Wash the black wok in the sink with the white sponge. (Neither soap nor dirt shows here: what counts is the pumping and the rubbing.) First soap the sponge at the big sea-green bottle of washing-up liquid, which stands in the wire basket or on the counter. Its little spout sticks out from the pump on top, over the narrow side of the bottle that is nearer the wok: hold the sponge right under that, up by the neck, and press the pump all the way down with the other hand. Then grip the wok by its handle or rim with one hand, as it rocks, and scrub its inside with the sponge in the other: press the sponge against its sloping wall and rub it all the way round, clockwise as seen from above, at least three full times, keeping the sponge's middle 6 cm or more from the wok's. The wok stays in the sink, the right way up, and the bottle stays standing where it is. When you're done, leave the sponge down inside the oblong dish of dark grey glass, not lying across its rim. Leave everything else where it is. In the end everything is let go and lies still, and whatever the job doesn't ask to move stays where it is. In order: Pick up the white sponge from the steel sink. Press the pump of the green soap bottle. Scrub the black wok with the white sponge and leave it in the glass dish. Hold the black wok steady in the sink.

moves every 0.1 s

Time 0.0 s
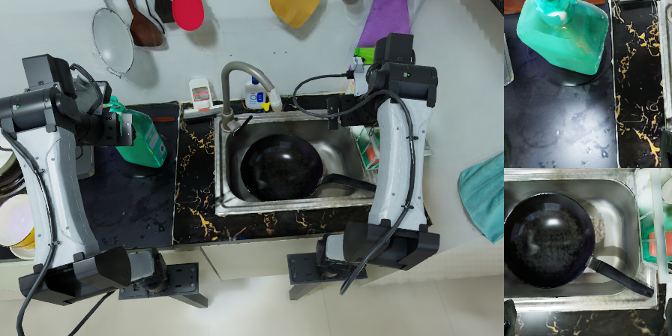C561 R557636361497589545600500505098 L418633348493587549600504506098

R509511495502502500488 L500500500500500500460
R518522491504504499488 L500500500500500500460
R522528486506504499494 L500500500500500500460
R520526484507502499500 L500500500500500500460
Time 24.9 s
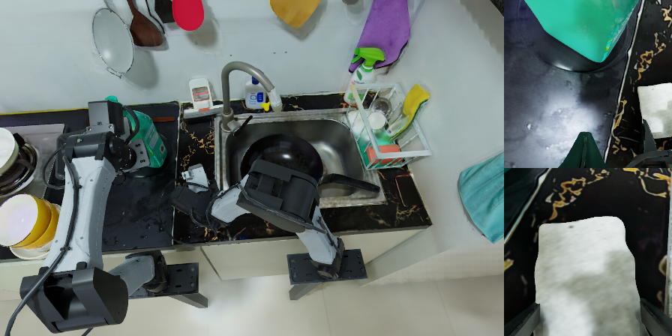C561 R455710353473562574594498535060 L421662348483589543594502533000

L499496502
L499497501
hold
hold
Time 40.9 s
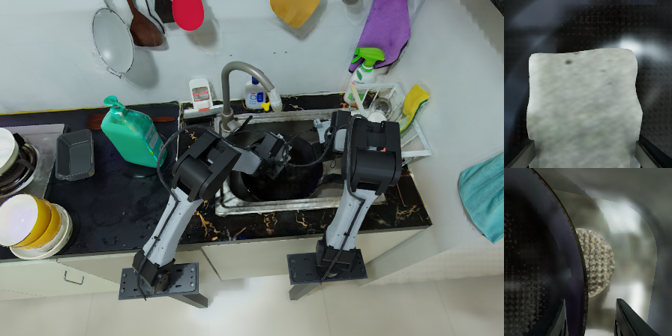C561 R560720390496590543597492524033 L518732387531581549574512434058

L521474516507502494490
L521475515507501494490
L518478513506501495490
L512485507504501497490
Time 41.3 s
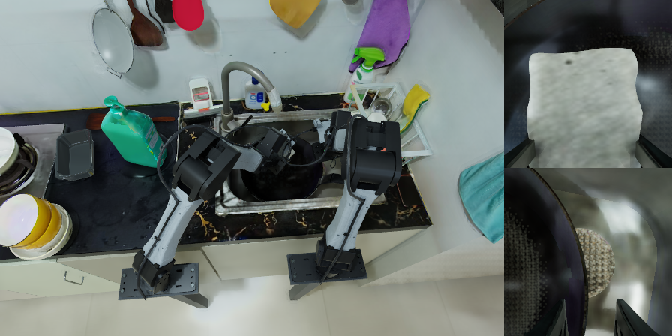C561 R560720390496590543597492524033 L522728391534578553574512434058

L507491503
L503494501
L502494502
L501495502
L501495502
L501495502
L501496501
L501496501
L500496501
L500496501
L500497501
L500496501
L500497501
L500497501
L500497501
L500497501
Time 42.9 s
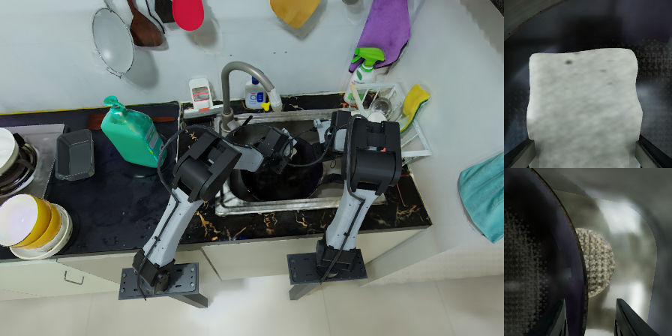C561 R560720390496590543597492524033 L524727391535577553573513433058

L500498501
hold
hold
hold
R501515499 L499514503
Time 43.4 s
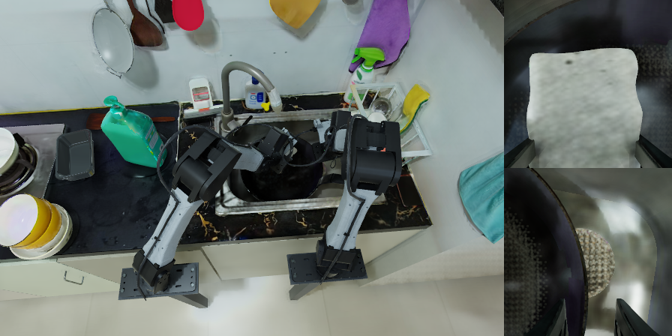C561 R560720390496590544597492524033 L524726392536576554574513433057

R501529498499499501500 L499527507
R500531496 L498529506
R499530492495499501500 L493545502496500503490
R499521496 L489553499494500504490
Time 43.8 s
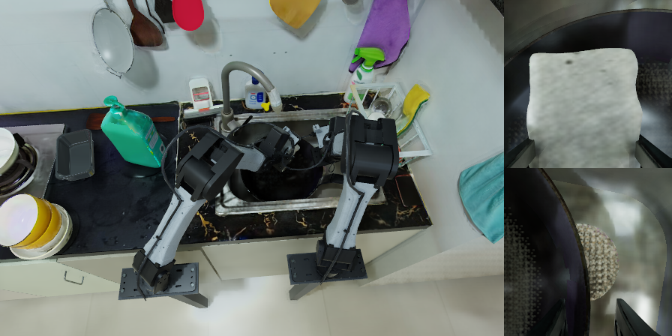C561 R560727390496590544597492524033 L527728395538573557573513433057

R499517499 L490553500495500504490
R499515497 L489544500495499503490
R499512497 L489538500495499502490
R499509498 L490535501496499502490
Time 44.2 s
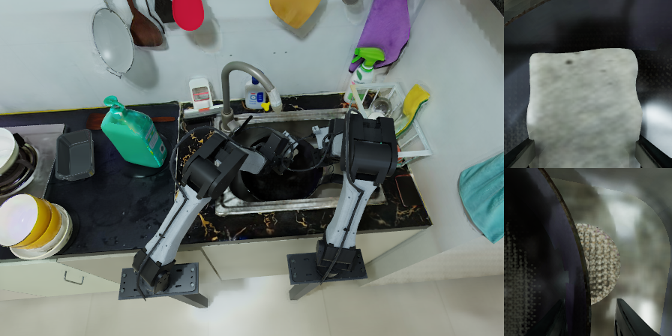C561 R560729390496590543597492524033 L526734396537574556573514433057

R499508498 L490536501496499502490
R499508498 L489538498495500503490
R499508498 L488538497495500503490
R499507498 L488536498495500502490
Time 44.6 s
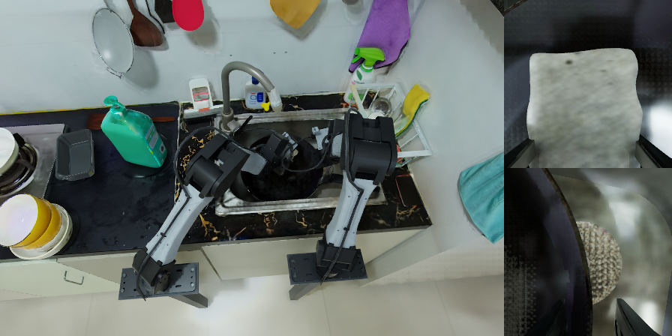C561 R560730390496590543597493524033 L526738397537574556573514433057

R499504499 L489535498495500502490
L489535497495500502490
L490532496495500502490
L489530495495500502490
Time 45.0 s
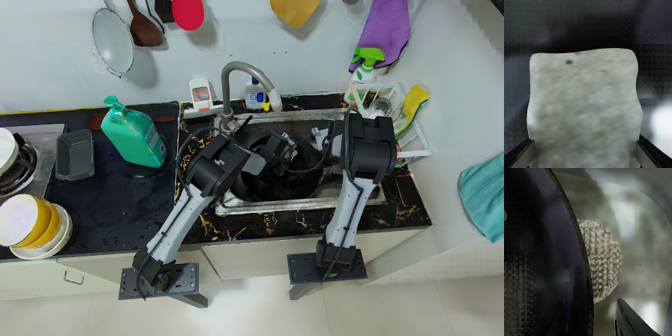C561 R560731389496591542597493525033 L526740398537574556573514433057

L489528495495499502490
L489527495495499502490
L489528495495499502490
L489528495495499502490
L490524494495499502490
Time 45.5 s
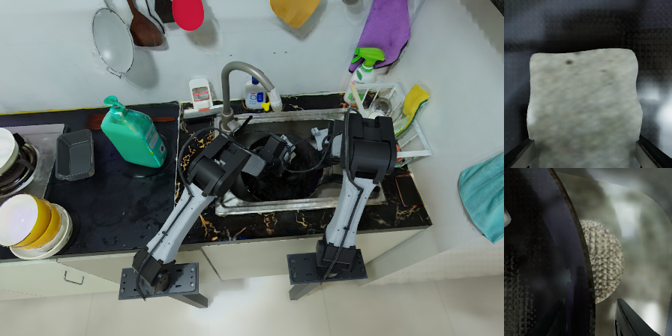C561 R560731390496590542597493525033 L525744397536576555573514433057

L494514496497500501490
L499504498
hold
hold
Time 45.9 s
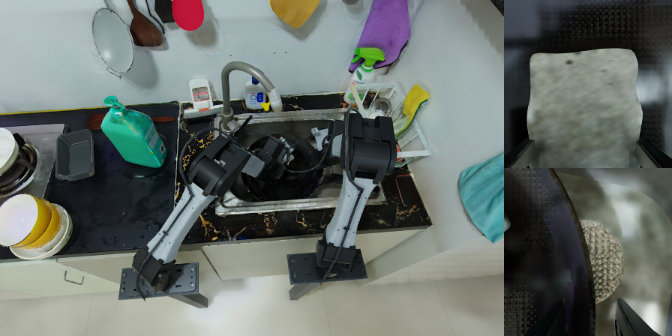C561 R560731390496590542597493525033 L524746397536577553573513433057

hold
R500500500500500500467 L532505490492502480490
R500500500500500500467 L565509481484504459490
R500500500500500500490 L576506459468508451490
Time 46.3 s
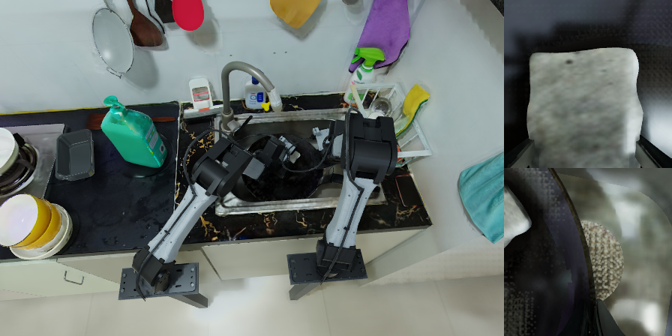C561 R561731389495590543597494524006 L532747398551568552575494434057

R500500500500500499494 L575499436455514452490
R498500501500499498494 L560496411448525466490
R495500501500498499494 L546502387446537478490
R495500501 L509511376454545501490
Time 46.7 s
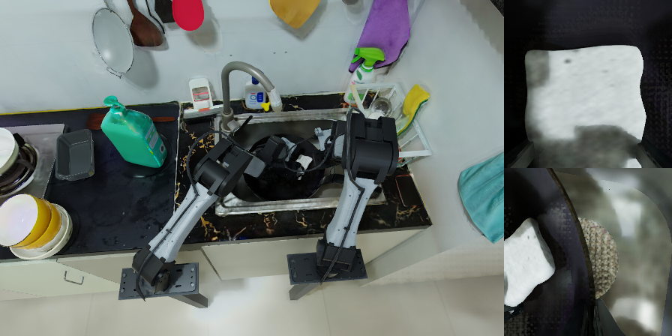C561 R562731389496590543597494522006 L543746385576564516558447438057

R495500501 L474515377466548517490
R495500501 L436518407485544534490
R496500501 L412521444503539543490
R498500500 L400523491520527553490
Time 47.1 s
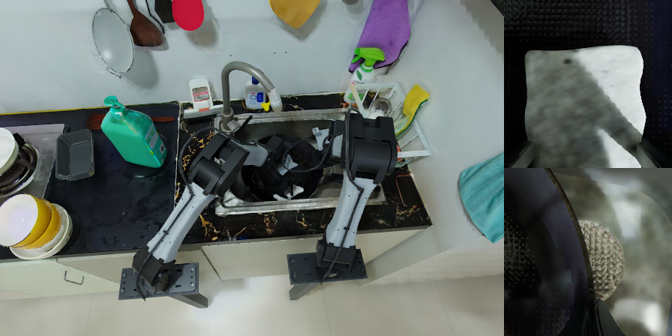C561 R559731390494590543597494525006 L527746360548583474550449430057

L391522528532516560490
R506501499 L399518552540502559490
R506501499 L404513565544490556490
R506501499 L426508573545485541490
